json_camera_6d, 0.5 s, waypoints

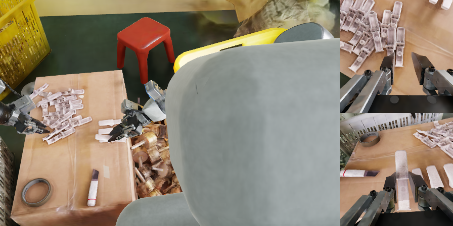R -192 79 934, -82 50 28, -17 -68 71, 21. L -408 52 942, 42 30 86, 63 58 -51, 27. Camera 845, 0 -63 -78
{"right": {"position": [-0.192, 0.079, 0.934], "rotation": [-0.545, -0.535, -0.645, -0.168, -0.684, 0.710], "gripper": 0.021}, "left": {"position": [-0.408, 0.052, 0.942], "rotation": [0.653, -0.756, -0.051, 0.634, 0.581, -0.510], "gripper": 0.027}}

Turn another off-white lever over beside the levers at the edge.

{"right": {"position": [-0.191, 0.088, 0.945], "rotation": [-0.640, -0.416, -0.646, -0.188, -0.730, 0.657], "gripper": 0.000}, "left": {"position": [-0.410, 0.059, 0.952], "rotation": [0.729, -0.683, 0.055, 0.611, 0.611, -0.504], "gripper": 0.027}}
